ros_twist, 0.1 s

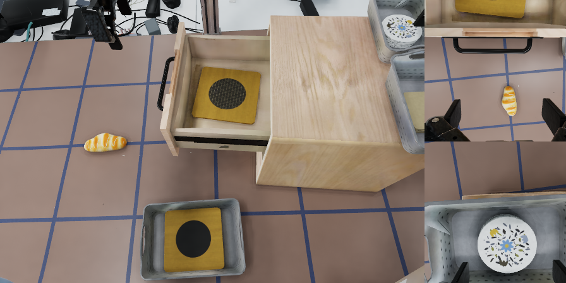R 639 -419 402, 0 1 -100, -100 10 0, 89. L 598 161 424, 0 0 -100, -100 10 0, 88. Camera 175 -26 807, 42 4 -91, -2 -100 -5

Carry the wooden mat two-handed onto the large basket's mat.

right_twist: {linear: {x: -0.003, y: 0.039, z: 0.073}, angular: {x: 0.00, y: 0.00, z: 0.00}}
right_gripper: {position: 0.089}
left_twist: {linear: {x: 0.000, y: 0.000, z: 0.000}, angular: {x: 0.00, y: 0.00, z: 0.00}}
left_gripper: {position: 0.089}
